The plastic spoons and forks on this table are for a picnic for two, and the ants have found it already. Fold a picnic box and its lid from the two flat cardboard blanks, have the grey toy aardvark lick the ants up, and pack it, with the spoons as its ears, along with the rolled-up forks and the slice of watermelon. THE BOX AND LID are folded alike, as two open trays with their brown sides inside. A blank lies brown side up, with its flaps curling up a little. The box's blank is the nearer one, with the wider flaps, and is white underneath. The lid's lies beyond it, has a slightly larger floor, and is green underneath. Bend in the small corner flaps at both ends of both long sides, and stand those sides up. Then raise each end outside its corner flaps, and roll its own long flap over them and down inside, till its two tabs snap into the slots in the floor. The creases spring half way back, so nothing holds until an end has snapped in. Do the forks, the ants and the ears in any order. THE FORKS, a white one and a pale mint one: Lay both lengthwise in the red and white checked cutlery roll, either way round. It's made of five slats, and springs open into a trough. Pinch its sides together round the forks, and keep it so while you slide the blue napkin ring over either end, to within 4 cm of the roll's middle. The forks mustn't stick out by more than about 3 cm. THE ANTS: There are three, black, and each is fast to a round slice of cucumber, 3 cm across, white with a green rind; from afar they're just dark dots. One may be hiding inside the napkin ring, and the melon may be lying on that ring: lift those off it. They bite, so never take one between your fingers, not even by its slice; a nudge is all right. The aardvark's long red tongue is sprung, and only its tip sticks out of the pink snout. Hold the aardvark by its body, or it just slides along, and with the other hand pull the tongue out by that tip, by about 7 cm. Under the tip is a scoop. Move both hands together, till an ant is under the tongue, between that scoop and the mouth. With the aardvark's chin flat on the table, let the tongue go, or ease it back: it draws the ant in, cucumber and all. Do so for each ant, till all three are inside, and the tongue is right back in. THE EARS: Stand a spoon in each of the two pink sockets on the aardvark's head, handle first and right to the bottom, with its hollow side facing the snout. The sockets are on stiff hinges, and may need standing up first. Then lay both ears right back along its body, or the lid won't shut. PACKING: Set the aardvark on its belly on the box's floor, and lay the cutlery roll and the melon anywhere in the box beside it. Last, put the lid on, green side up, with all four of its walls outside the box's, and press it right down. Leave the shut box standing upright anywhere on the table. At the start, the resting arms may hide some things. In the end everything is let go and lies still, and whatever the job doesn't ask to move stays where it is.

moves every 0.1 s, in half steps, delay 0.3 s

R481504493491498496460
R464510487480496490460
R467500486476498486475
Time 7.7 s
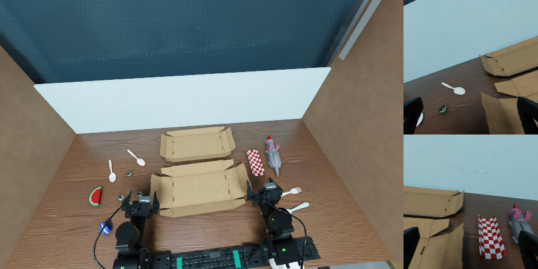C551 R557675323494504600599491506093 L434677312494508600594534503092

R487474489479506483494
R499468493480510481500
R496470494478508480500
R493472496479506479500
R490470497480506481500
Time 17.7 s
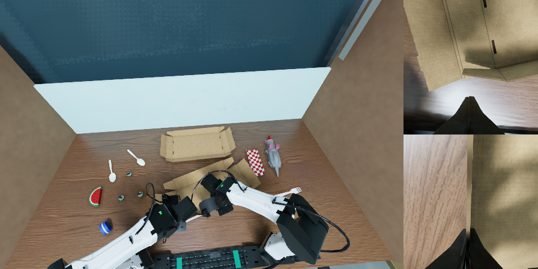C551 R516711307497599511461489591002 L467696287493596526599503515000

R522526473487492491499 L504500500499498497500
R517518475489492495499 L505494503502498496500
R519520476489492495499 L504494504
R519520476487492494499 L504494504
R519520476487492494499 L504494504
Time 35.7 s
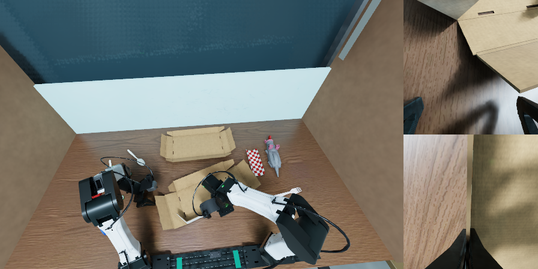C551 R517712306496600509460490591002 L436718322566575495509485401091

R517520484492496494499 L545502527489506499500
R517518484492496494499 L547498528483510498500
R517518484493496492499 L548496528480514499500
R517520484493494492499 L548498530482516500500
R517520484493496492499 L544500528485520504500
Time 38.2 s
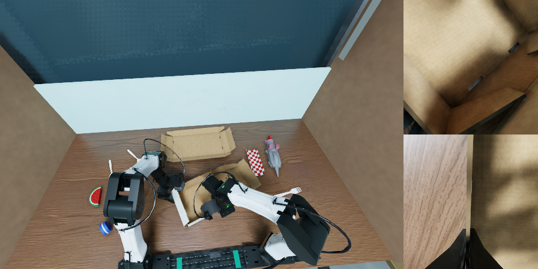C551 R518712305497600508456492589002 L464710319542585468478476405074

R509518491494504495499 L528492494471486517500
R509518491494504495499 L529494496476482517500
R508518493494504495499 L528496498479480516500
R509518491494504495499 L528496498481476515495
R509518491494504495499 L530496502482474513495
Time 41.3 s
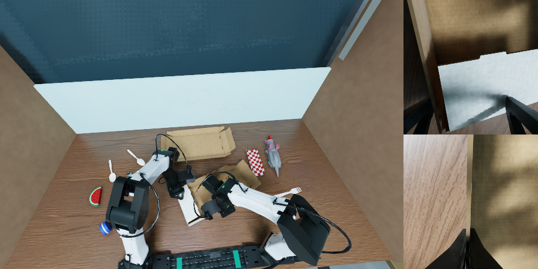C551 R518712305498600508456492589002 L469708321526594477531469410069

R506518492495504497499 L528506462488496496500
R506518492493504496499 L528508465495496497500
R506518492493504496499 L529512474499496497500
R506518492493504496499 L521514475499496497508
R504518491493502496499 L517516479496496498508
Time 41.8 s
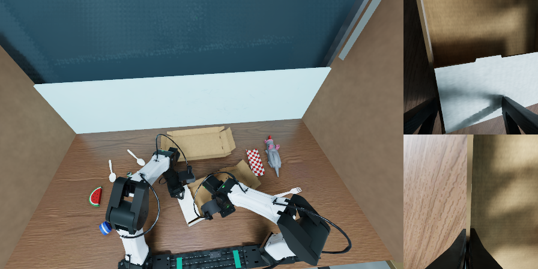C551 R518712305498600508456492589002 L470707321526594478534469411062

R504518491495504497499 L512516481495496497500
R506518492495504497499 L506518487492496498500
R506518492493504496499 L505520494489496499500
R506518492493504496499 L504520496489498499500
R506518492493504496499 L505520498489498499500
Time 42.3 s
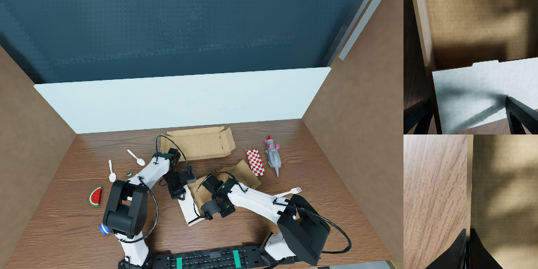C551 R518712305498600508456492589002 L470707320527595481535472411069

R504518491493504496499 L505520498494498499500
R504518491495504497499 L505520498494498499500
R506518492495504497499 L504520496494498499500
R506518492493504496499 L504520497494498499500
R506518492493504496499 L504520496494498499500
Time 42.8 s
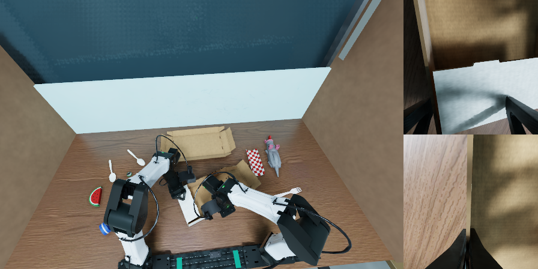C551 R518712305498600508456492589002 L471707320527594480536470411070

R504518491495504497499 L504520496
R506518492493504496499 L504520496
R506518492493504496499 L504520496
R504518491495504497499 L504520496493498501500
R506518492493504496499 L500528491495494511523
R506518492493504496499 L495536484496490521523
R506518492495504497499 L490536484495486520511
R504518491495504497499 L485532481493486519500
R506518492493504496499 L478530480493478519500
R506518492493504496499 L475528479491468522500
R506518492495504497499 L470528476490460524500
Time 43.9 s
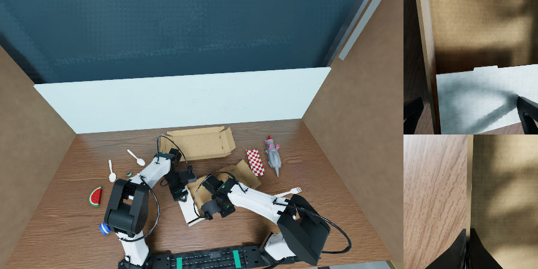C551 R518712305498600508456492589002 L471708321527595481540471413092

R504518491495504497499 L468528475489456526500
R506518492493504496499 L466526474488454528500
R506518492493504496499 L463526475488454530500
R504518491495504497499 L465526476489454526500
R506518492493504496499 L465524476492456521500
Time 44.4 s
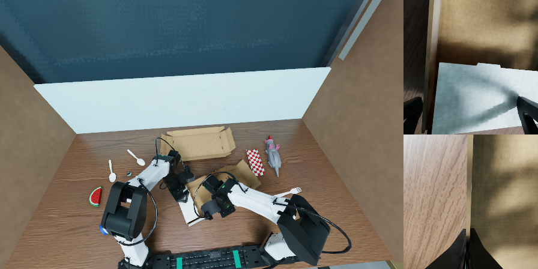C551 R518712305498600508456492589002 L470709319526595483558471424092

R506518492493504496499 L468524475493456519500
R506518492493504496499 L469524473492456516500
R504518491493504496499 L471524472491458513493
R504518491495504497499 L476524472490460511493
R506518492493504496499 L478524471488458510491
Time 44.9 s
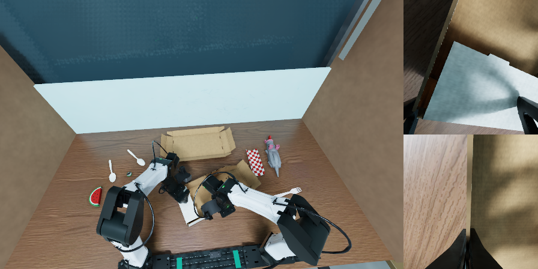C551 R518712305498600508456492589002 L468709317525596487578472444092

R506518492493504496499 L478524473488456510495
R504518491493504496499 L480524472489456508489
R506518492493504496499 L483524471489458508491
R506518492495504497499 L485524472490454506487
R504518491495504497499 L485524472488452505491
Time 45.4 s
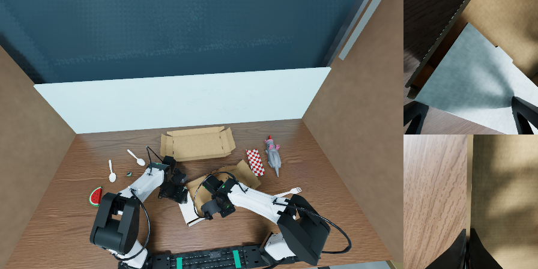C551 R518712305498600508456492589002 L468709314530595490587468462079

R506518492493504496499 L486524473489450504488
R506518492493504496499 L486524473487450503492
R506518492495504497499 L491524473488448501489
R506518492493504496499 L494526472488446501492
R506518492493504496499 L491526473487448503493
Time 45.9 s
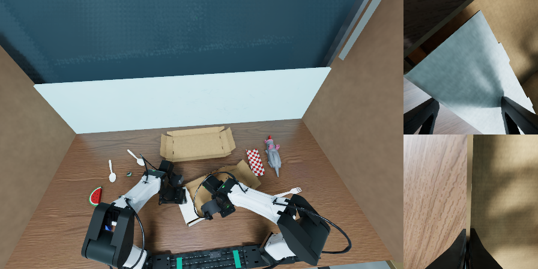C551 R518712305498600508456492589002 L470709311538593497591462486059

R506518492493504496499 L489526477486450506500
R504518491495504497499 L489526477487452509495
R504518491493502496499 L488528479488454510500
R506518492493504496499 L487528478489452513495
R506518492493504496499 L486528479488448514500
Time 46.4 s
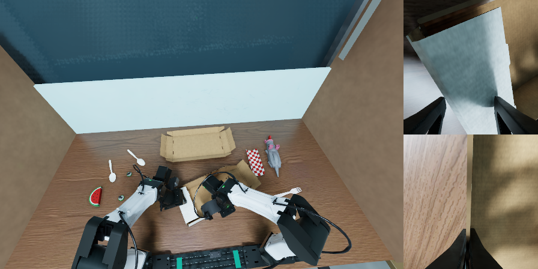C551 R518712305498600508456492589002 L472709310544590508588456515046

R506518492493504496499 L487536487483460530500
R504518491493504496499 L487544494477472542500
R504518491495504497499 L485550499474482552500
R506518492495504497499 L484544510481488556500
R511526487488504492499 L482540513487490558500
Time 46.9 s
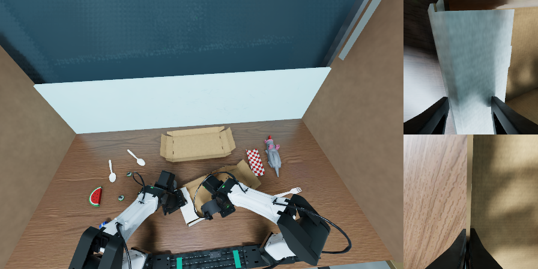C551 R518712305498600508456492589002 L473711308535593510586463536042

R517532484482504487499 L478542513488492561500
R516532486480504486499 L466544505492490547494
R516532486479504488499 L459542502498490535494
R516532486483504489499 L462526501502492523500
R515532483485504490499 L462514501505494518488
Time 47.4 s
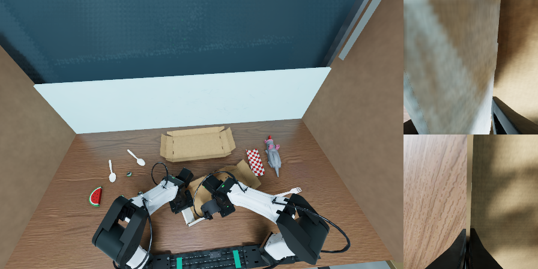C551 R518712305499600506456494590002 L475720307507600494592496539039

R515532483485504490499 L464506500506494514488
R512530484487504491499 L463504497506494514480
R512526486490504493499 L464502496505496513485
R511524487489504495499 L470504498505496512482
R510522489491504496499 L476504499505498512487
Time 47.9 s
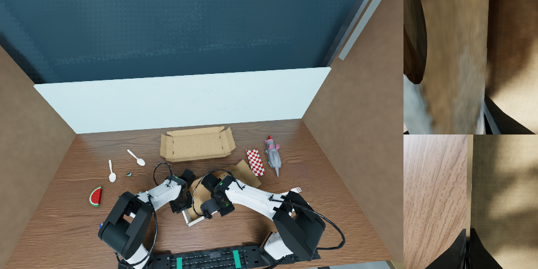C551 R518712305500600504456496590002 L473721307504600495591499541023

R507520490493502496499 L481506502505500509494
R504518491495502497499 L479506501505500509494
R506518492495504497499 L481506502505500509494
R506518492495504497499 L481506502505500509494
R506518492495504497499 L482502505506500510494
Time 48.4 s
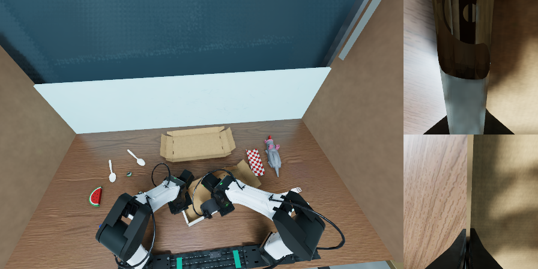C551 R518712305500600504456496590002 L471720306502600495590500543008

R506518492495502497499 L486498511507500508494
R506518492495502497499 L487494513507500508494
R506518492495502497499 L489492517510500507494
R506518492495504497499 L488492519510500507494
R506518492495504497499 L488492519510500507494
R506518492495504497499 L489492517510500507494
R506518492495502497499 L488492519510500507494
R506518492495502497499 L488492519510500507494
R506518492495502497499 L489492517510500507494
R506518492495504497499 L489492517510500507494
R506518492495504497499 L489492517510500507494
R506518492495504497499 L488492519510500507494
R506518492495502497499 L489492517510500507494
R506518492495502497499 L489492517508500506494
R506518492495502497499 L489492517508500506494
R506518492495504497499 L489492517510500507494
R506518492495504497499 L489492517510500507494
R506518492495504497499 L489492517508500506494
R506518492495502497499 L489492517508500506494
R506518492495502497499 L489492517510500507494
R506518492495502497499 L489492517510500507494
R506518492495504497499 L489492517508500506494
R506518492495504497499 L489492517508500506494
R506518492495504497499 L489492517508500506494
R506518492495502497499 L489492517510500507494
R506518492495502497499 L489492517510500507494
R506518492495502497499 L489492517508500506494
R506518492495504497499 L489492517508500506494
R506518492495504497523 L489492517508500506494
R506518492495504497523 L489492517508500506494
R506516492495502497515 L489492517508500506494
R502510496 L493494514506500505494
R499506497 L496498507
R499504497
R499504497
R499504497
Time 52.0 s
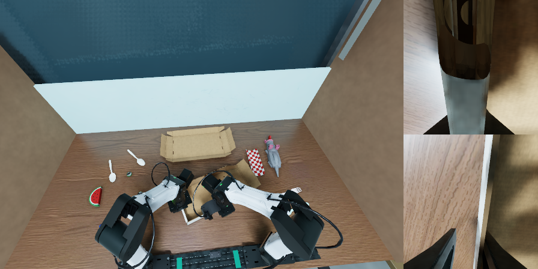C551 R519714305501600503456498590024 L470720308500600499591501542008

R504466497496508500500
R509428495494512499500
R509416504496528504500
R506422514501542512500 L495500502501492503494
R512442521502552514500 L496500503502492501494
R516452526502556514500
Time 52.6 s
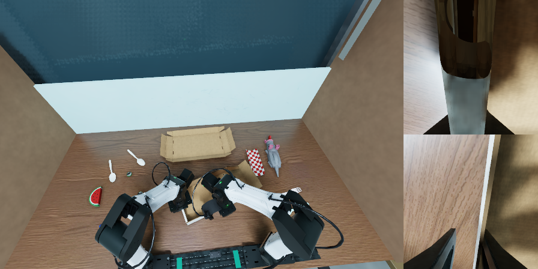C551 R520709303504600500458502591024 L470720308500600498592501540008

R522466529502558514500
R528478525501558512500
R530482524501558512476
R531482522501558512476
R534484521501558512493
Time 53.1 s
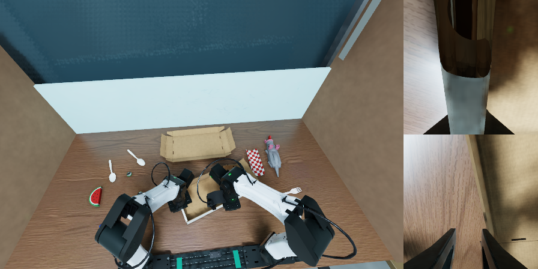C551 R526703306501600498486502599024 L470719309499600500590501543008

R534484521501558512500
R533486523501556512500 L502502496
R530486524503556513500 L502502496
R530486526504556511500 L502502496
R530486526505558512500 L502502496
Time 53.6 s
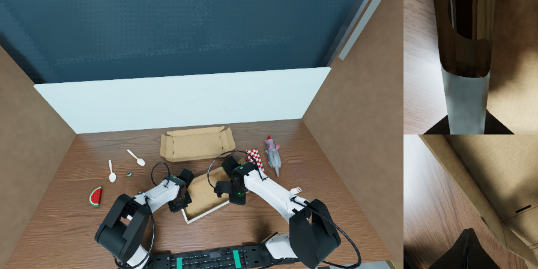C551 R535701312497600499525501597000 L470719309499600500590501543008

R529476537509558513500 L502502496
R529466546513558513500 L502502496
R529468546513556513500 L502502496
R529468546513556513500 L502502496
R530474544510556512500 L502502496
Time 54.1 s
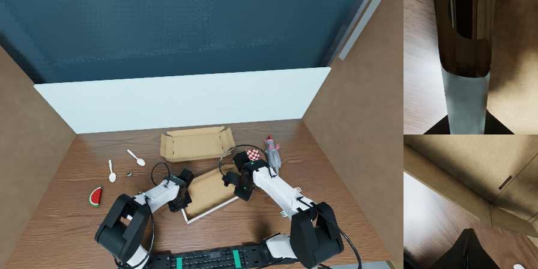C551 R543700317494600503556501583000 L470719309499600500590501543008

R528478543509554509500 L502502496
R519480538507542508500 L502502496
R515482537508538506500 L502502496
R514482534508534506500 L502502496
R514480534508532506500 L502502496
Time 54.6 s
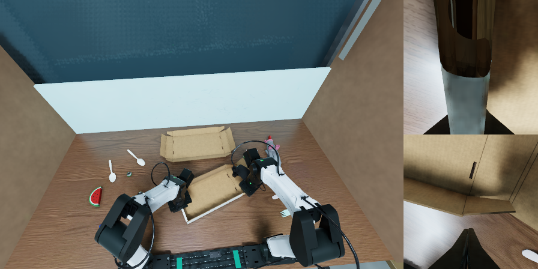C551 R549700322493600507577500563000 L470719309499600500590501543008

R515480532509530504500 L502502496
R511480532509524504500
R509480527507518504500
R505480525507512504500
R501474525512508504500
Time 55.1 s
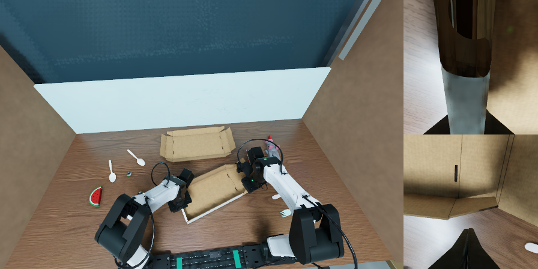C551 R552700324494599510587501549000 L470719309499600500590501543008

R498466526516506504500
R498466526514506503500
R499468524514506503500
R500468522513506504500
R500468522512506504500
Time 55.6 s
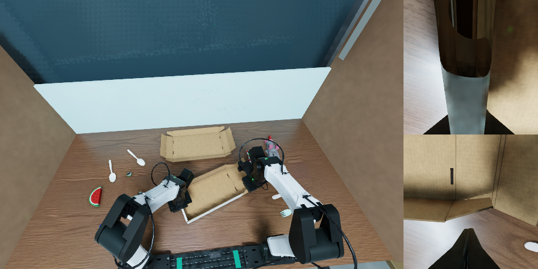C551 R552700325494599511589501546000 L470719309499600500590501543008

R498468521512506504500
R498470521512506504500
R499470520512506504500
R501470521512506504500
R501470521512506504500
R499470520512504504500
R499470520512504504500
R499470520512504504500
R499470520512504504500
R499470520512504504500
R498474517510504503500
R499484511505504503500
R500494504
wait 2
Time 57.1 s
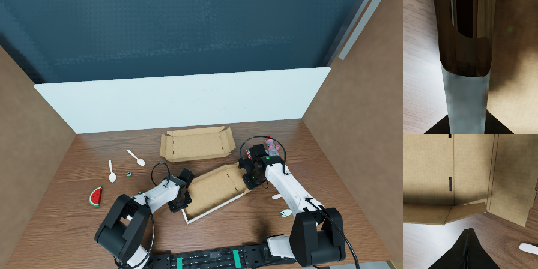C551 R552696328493598516589499545000 L470719309499600500590501543008

R509520482490502497500
R518542464480502495500
R525564445469502491500
R521564444469500491500
R519578449466496488500
R515586456466494483500
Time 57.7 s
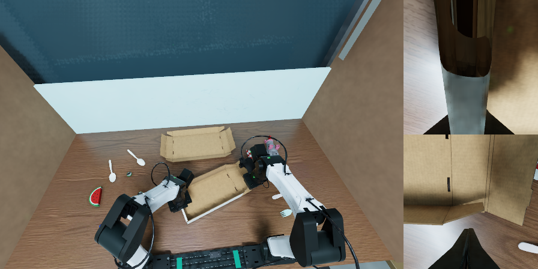C551 R553697327493599515590500543000 L470719309499600500590501543008

R515604461468494484500
R512608466476496486500
R494570486486494488500
R478534505491494491500
R467516517495496493500
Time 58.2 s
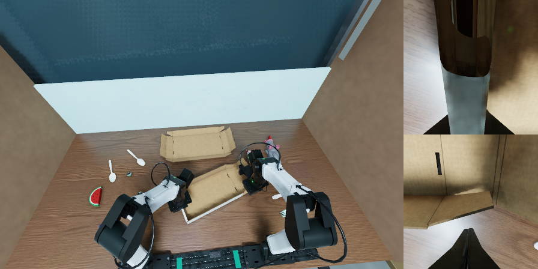C551 R555710323497600500591502542000 L470719309499600500590501543008

R463512529496500494500
R464514531496500496500
R469516531496500496500
R472516533494500495500
R471516532494500495500
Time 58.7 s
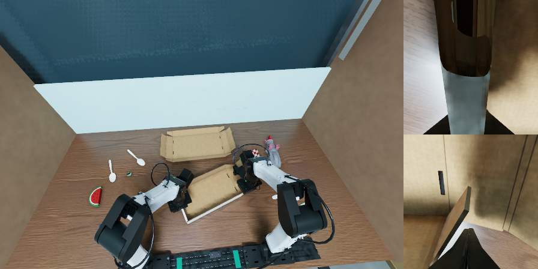C551 R549714328500600498590501544000 L470719309499600500590501544008

R480516517494500495500
R491516500494500495500
R499476493492498494500
R499438493492498494500
R488440528
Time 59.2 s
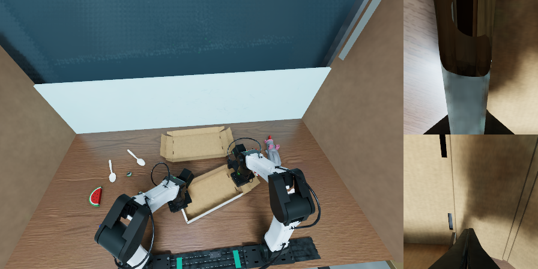C551 R545715335500600500590500544000 L470719309499600500590501544008

R479456561
R478480558
R478510554494496495500
R477522556489496495500
R478522558494498495500
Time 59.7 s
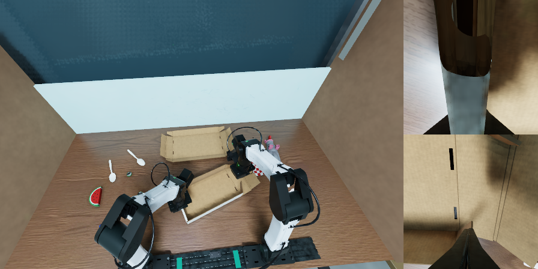C551 R543702341500600500590500543000 L470719309499600500590501544008

R476522562494498495500
R474520561494498495500
R475524559494496495500
R475536559494496495500
R474546561494496495500
